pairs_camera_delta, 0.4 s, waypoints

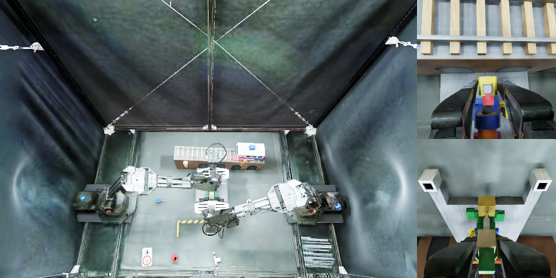R 15 284 1132, 1 -14 99, -100 -2 0, 20. L 21 152 1192, 0 -21 98, 100 -2 0, 21. Camera 1228, 0 -44 -90

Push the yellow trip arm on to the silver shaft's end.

R: position x=+0 y=-2 z=+1 grip=-14 | L: position x=-1 y=+10 z=-4 rotation rx=-0.2 ry=-0.2 rz=+0.0 grip=-12
